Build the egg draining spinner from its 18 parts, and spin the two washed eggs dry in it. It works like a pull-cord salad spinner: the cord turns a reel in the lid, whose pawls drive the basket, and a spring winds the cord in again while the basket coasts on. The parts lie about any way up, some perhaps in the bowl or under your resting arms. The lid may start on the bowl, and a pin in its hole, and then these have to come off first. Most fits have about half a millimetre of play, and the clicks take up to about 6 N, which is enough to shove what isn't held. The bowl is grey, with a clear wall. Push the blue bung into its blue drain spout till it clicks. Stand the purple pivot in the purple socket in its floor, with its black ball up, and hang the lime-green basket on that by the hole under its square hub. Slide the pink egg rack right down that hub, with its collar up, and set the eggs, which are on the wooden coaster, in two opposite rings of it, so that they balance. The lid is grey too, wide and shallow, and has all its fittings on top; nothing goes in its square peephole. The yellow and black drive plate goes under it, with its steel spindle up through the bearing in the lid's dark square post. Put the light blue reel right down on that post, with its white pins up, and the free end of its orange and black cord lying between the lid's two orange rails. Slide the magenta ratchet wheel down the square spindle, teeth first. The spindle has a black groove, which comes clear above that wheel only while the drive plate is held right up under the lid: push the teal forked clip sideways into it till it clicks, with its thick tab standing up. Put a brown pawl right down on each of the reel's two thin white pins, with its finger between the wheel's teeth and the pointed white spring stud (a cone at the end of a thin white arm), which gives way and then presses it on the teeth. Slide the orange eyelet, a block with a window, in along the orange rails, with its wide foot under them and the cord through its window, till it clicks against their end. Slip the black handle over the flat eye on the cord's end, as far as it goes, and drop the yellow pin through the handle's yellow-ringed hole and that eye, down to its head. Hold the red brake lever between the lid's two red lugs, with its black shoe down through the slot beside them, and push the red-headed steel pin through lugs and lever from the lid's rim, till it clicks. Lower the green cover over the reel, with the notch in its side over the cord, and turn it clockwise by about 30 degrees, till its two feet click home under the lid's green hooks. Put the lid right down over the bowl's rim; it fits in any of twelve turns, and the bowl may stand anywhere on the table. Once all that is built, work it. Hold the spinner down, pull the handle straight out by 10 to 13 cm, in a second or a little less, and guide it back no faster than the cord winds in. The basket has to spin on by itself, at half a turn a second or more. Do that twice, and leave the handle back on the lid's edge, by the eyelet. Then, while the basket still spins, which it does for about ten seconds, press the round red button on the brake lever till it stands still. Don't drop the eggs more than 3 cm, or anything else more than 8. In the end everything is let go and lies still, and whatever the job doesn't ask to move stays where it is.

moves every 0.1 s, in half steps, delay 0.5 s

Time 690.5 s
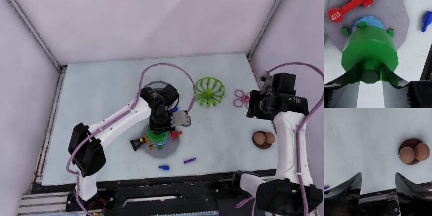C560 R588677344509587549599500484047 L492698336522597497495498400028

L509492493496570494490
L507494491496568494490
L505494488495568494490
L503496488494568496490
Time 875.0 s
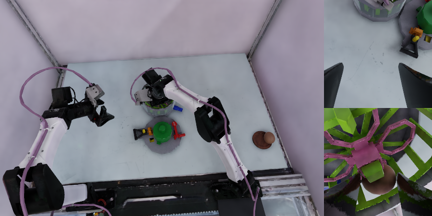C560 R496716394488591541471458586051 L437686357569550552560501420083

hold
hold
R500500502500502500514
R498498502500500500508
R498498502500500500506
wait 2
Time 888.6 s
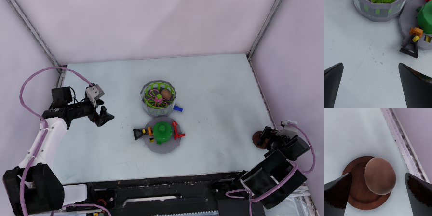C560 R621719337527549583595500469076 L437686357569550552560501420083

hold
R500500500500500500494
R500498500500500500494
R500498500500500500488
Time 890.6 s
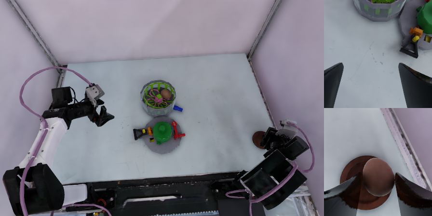C560 R620720337528551582595500468046 L437686357569550552560501420083

R409446511478510526500
R415480505472514528500
R425496504472518526500
R456500498479518516500
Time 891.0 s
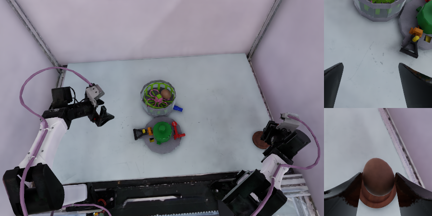C560 R615703341528544585596497471046 L437686357569550552560501420083

R459498507485520513500
R457498515487520511500
R436494527487514513500
R454488524491514509500
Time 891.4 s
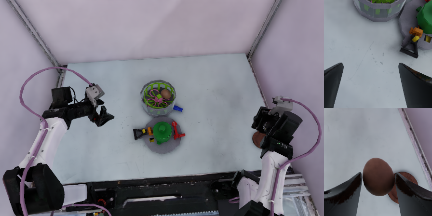C560 R599690346519551584597503476046 L437686357569550552560501420083

R460486525493518509500
R456488525493518509500
R437488533491514509500
R454488528495512508500
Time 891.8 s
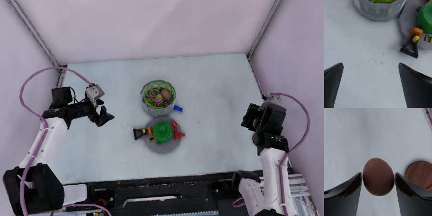C560 R588692347517561577596508473046 L437686357569550552560501420083

R454488528495514508500
R452488528495516510500
R433486537493514509500
R449488532495512508500
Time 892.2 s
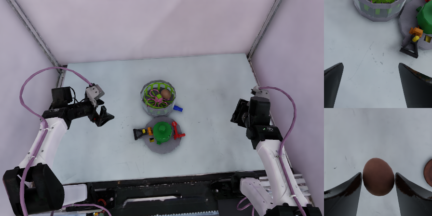C560 R577692351514567573595512471047 L437686357569550552560501420083

R449490530493512507500
R448490528493514507500
R431488535491512509500
R445492530493510507500
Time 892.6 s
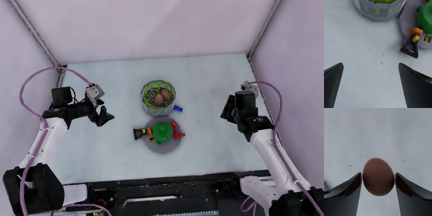C560 R567692354511571569594515470047 L437686357569550552560501420083

R448494528493510507500
R446494528491510507500
R429492534491510509500
R443494530494508505500
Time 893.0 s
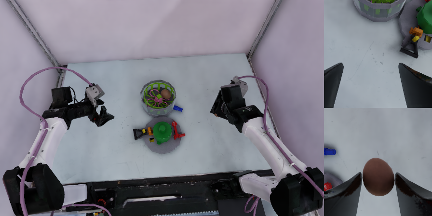C560 R556691358508575566593519467047 L437686357569550552560501420083

R446498526492508505500
R444498524491508507500
R425494532489508509500
R442496525493506507500
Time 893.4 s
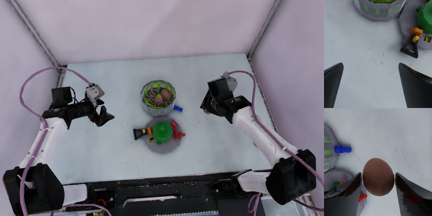C560 R545691362504579562591522465047 L437686357569550552560501420083

R440500523489506507500
R438502521489506509500
R419498530487504511500
R432502521489502509500
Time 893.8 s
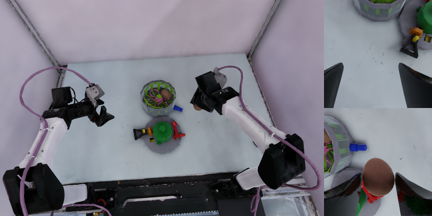C560 R535690366501581558589525463047 L437686357569550552560501420083

R434504517487502509500
R435504515485502509500
R420500524485502513500
R434504517487502509500
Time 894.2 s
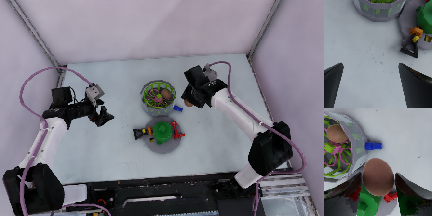C560 R524690371499583555587528460047 L437686357569550552560501420083

R435508513485502509500
R435508513483502509500
R418504521485502511500
R437508513487500509500
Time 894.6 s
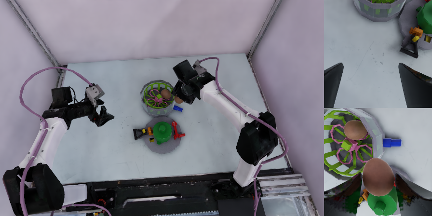C560 R513690375494585552586531459047 L437686357569550552560501420083

R437518507483500507500
R443520505483502507500
R437514515485502507500
R445518510485500507500
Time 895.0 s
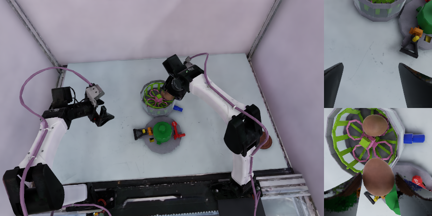C560 R502689379489587548583534457047 L437686357569550552560501420083

R458524501486500503500
R468526495486500501500
R476524496488500501500
R478522496490500501500
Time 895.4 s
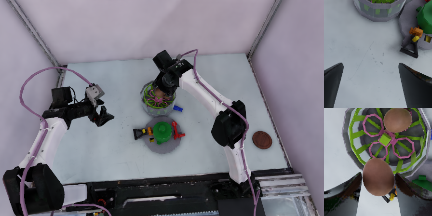C560 R491690383484588544581537455047 L437686357569550552560501420083

R486526495492500499500
R493526493
R496528494
R498532496
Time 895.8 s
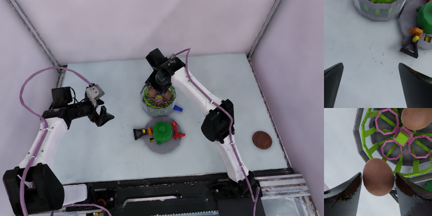C560 R484692385481589541580538453047 L437686357569550552560501420083

R498532496
R494516502
R492502503
R492492505504498504500
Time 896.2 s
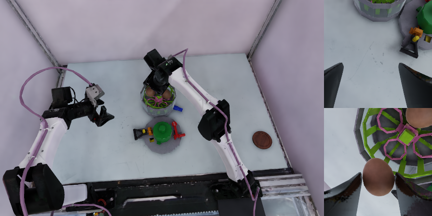C560 R482694385480590539579538452047 L437686357569550552560501420083

R492492503
R494494502
R494494502
R496494502
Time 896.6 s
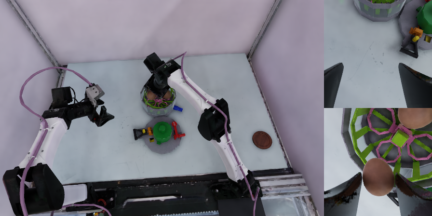C560 R482699384483592536580534451047 L437686357569550552560501420083

R498494500
R498496498
R500496498
R500496498
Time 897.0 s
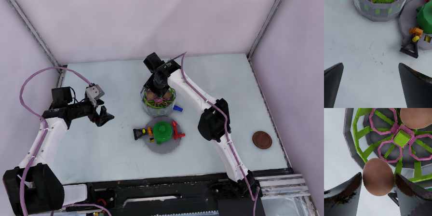C560 R482699384482591536580535451047 L437686357569550552560501420083

R500492498
R502492500
R502492500
R502492500
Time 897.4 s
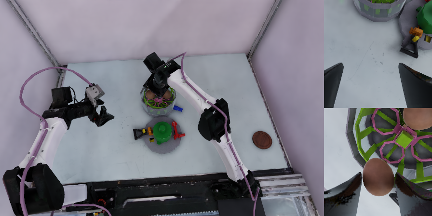C560 R481699385481591537580536451047 L437686357569550552560501420083

R502494500
R502494500
R502494500
R502494500
R502494500
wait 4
R504506502
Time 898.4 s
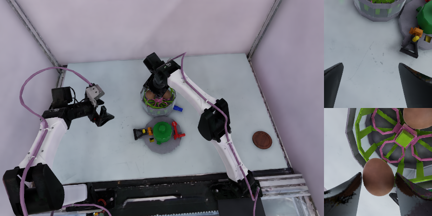C560 R481698385481591537580536452047 L437686357569550552560501420083

R508510505500502500500
R509514507
R509512509
R507510515
R509510517504504502500
R507512517504504504500
R507514515
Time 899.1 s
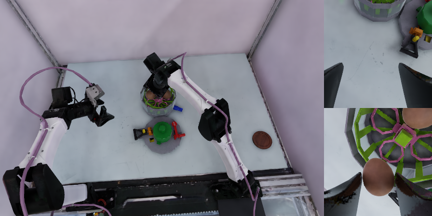C560 R482699384481591536580536452047 L437686357569550552560501420083

R505514516504504504500
R503510516
R503510518
R505512516
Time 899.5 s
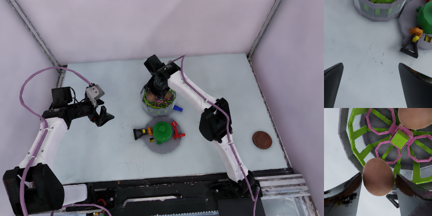C560 R482701384482592536580535452047 L437686357569550552560501420083

R505514514
R505516514
R505514516
R505512516
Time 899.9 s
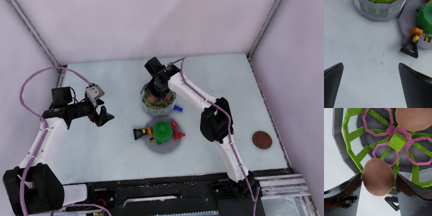C560 R482704383481591536580535452047 L437686357569550552560501420083

R501512512
R499512512
R497512510502502502500
R497508510
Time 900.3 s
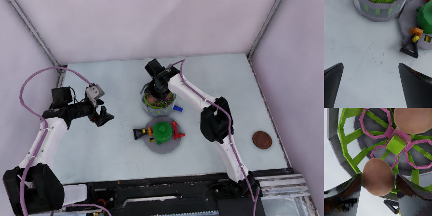C560 R482707383481591536580535452047 L437686357569550552560501420083

R499512510
R501518510
R501522510
R501524508
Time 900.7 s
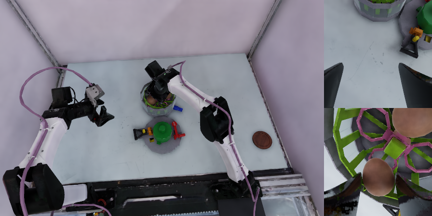C560 R482709383481591536580536452047 L437686357569550552560501420083

R499524510
R499524508
R499524508
R499520508
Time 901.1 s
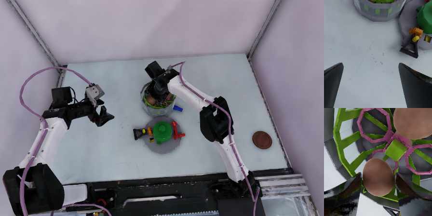C560 R482710384481591536580536452047 L437686357569550552560501420083

R499516508
R499512508
R499510508
R502510506
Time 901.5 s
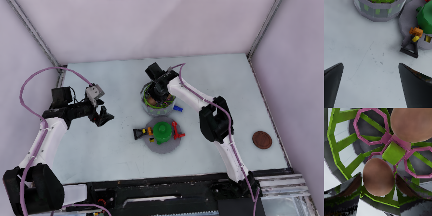C560 R482712384481591536580536452047 L437686357569550552560501420083

R504512504
R504512504
R504512502
R504510502
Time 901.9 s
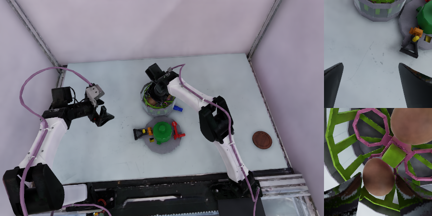C560 R482713384480591537580537452047 L437686357569550552560501420083

R504510502
R502510502
R502510500
R500508500
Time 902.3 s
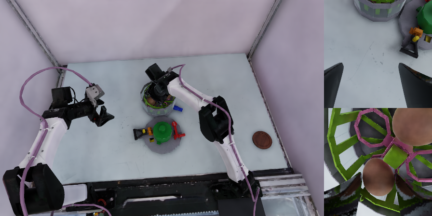C560 R481713384480590537579538452047 L437686357569550552560501420083

R502510500
R502508500
R502508500
R500508500
R500504500
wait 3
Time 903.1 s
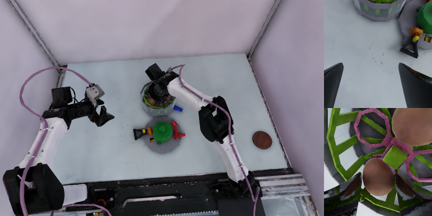C560 R481713384480591537579537452047 L437686357569550552560501420083

R500498500502500500514
R500498500502500500508
R500498500502500500506
hold
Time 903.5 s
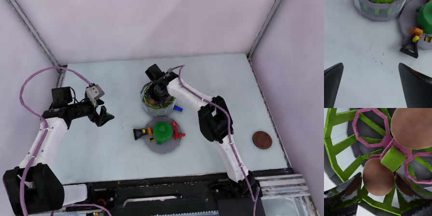C560 R482714384480591537579537451047 L437686357569550552560501420083

hold
hold
hold
hold
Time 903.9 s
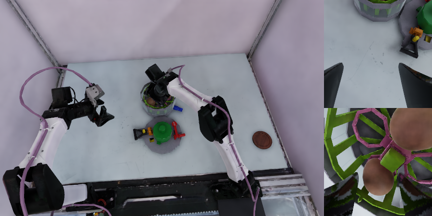C560 R481714384480591537579537452056 L437686357569550552560501420083

R502496500
R502494500
R500492502
R500494500
